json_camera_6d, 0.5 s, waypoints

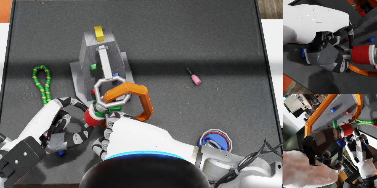R -53 76 698, -47 -18 86, -87 -5 -48, 14, tips 5 86 180, -5 118 177, -14 82 116, -32 84 115, -51 89 116. L -101 54 781, 91 -4 42, 23 87 -43, 29, tips -3 -80 182, -12 -125 180, -21 -81 116, -38 -83 114, -56 -87 113. Camera 861, 3 -42 -91
{"right": {"position": [-0.053, 0.076, 0.698], "rotation": [-0.131, 0.982, 0.134, -0.873, -0.051, -0.485], "gripper": 0.014, "thumb": [0.005, 0.086, 0.180], "index": [-0.005, 0.118, 0.177], "middle": [-0.014, 0.082, 0.116], "ring": [-0.032, 0.084, 0.115], "little": [-0.051, 0.089, 0.116]}, "left": {"position": [-0.101, 0.054, 0.781], "rotation": [0.351, -0.484, -0.802, 0.234, 0.874, -0.425], "gripper": 0.029, "thumb": [-0.003, -0.080, 0.182], "index": [-0.012, -0.125, 0.180], "middle": [-0.021, -0.081, 0.116], "ring": [-0.038, -0.083, 0.114], "little": [-0.056, -0.087, 0.113]}}

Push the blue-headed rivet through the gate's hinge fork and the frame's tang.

{"right": {"position": [-0.054, 0.063, 0.700], "rotation": [-0.150, 0.977, 0.152, -0.873, -0.059, -0.485], "gripper": 0.000, "thumb": [0.005, 0.086, 0.180], "index": [-0.005, 0.118, 0.177], "middle": [-0.014, 0.082, 0.116], "ring": [-0.032, 0.084, 0.115], "little": [-0.051, 0.089, 0.116]}, "left": {"position": [-0.100, 0.055, 0.781], "rotation": [0.348, -0.485, -0.802, 0.221, 0.874, -0.433], "gripper": 0.000, "thumb": [-0.003, -0.080, 0.182], "index": [-0.012, -0.124, 0.180], "middle": [-0.021, -0.081, 0.116], "ring": [-0.038, -0.083, 0.114], "little": [-0.056, -0.087, 0.113]}}
